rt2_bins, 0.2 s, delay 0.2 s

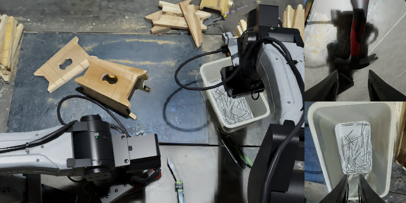R 362 -161 111, 10 5 -99, 51 -86 1, 18. L 72 55 111, -7 -1 -100, -64 -77 5, 45. Camera -12 -63 832, 37 11 -92, 28 -96 0

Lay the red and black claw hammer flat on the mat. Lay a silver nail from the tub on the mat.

0 128 128 128 128 128 128 210 125 126 128 128 126 123 137
